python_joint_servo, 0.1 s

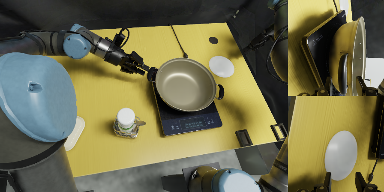R joints -124 -152 -34 -121 120 122, 584 -696 89, -19 71 -68, -18 66 73, 40. L joints -97 -122 -96 -88 29 39, 493 -126 132, -37 -85 -37, -15 -34 93, 40. Camera 85 2 762, 41 -15 -90, -17 -98 9
right.servo_j([-2.157, -2.657, -0.594, -2.111, 2.089, 2.121])
right.gripper.move(0.040)
left.servo_j([-1.687, -2.133, -1.678, -1.536, 0.501, 0.685])
left.gripper.move(0.040)

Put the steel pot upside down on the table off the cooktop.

left.servo_j([-1.725, -2.150, -1.704, -1.438, 0.479, 0.620])
